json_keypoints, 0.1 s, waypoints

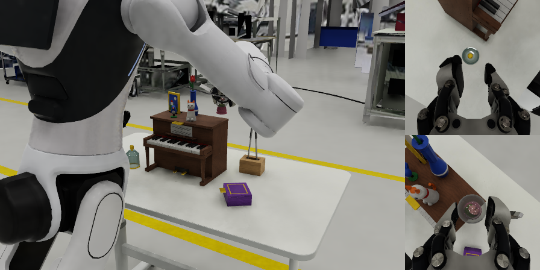R 469 -116 271, 53 54 -65, 71 -70 1, 45. L 334 214 174, 34 -49 -80, -81 -58 1, 34. Camera -658 -730 565, 81 50 -31, 52 -85 0
{"right": {"points": [405.1, -180.4, 349.2, 446.1, -93.5, 270.5, 492.1, -138.7, 271.0]}, "left": {"points": [293.0, 272.8, 270.9, 312.4, 198.8, 174.6, 355.9, 230.0, 174.3]}}

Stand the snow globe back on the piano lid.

{"right": {"points": [409.1, -153.8, 349.7, 455.7, -71.2, 272.2, 491.3, -106.2, 272.3]}, "left": {"points": [288.8, 287.4, 253.1, 308.1, 214.2, 156.2, 351.1, 245.4, 155.8]}}
